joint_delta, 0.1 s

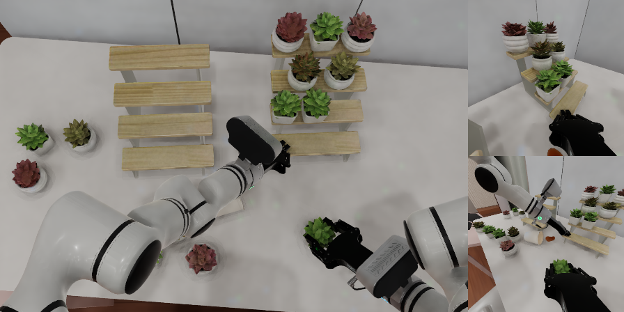R joints 62 109 -81 100 -37 -102 -3, 267 -186 80, 58 49 -64, 64 -77 -1, 43. L joints -92 -129 46 -37 25 24 -11, 453 -124 55, 55 -54 -64, -71 -71 -1, 6. Camera 150 -3 850, 34 -2 -94, -1 -100 2

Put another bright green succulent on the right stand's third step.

R590439473574466490553457 L500499500494499494499501
